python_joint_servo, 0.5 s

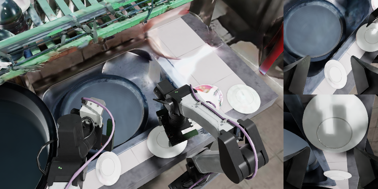R joints -5 68 42 -63 6 100, 177 -227 58, 1 -10 -99, -96 26 -3, 83. L joints -36 68 56 -18 17 8, 265 -17 214, 50 -72 -49, -82 -58 2, 79. Camera -121 109 1017, 43 -32 -85, -59 -80 0
right.servo_j([-0.090, 1.178, 0.726, -1.104, 0.100, 1.750])
right.gripper.move(0.083)
left.servo_j([-0.629, 1.182, 0.972, -0.323, 0.293, 0.148])
left.gripper.move(0.079)

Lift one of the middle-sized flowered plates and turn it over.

right.servo_j([-0.090, 1.178, 0.722, -1.103, 0.104, 1.754])
right.gripper.move(0.084)
left.servo_j([-0.624, 1.158, 0.980, -0.374, 0.288, 0.167])
left.gripper.move(0.080)
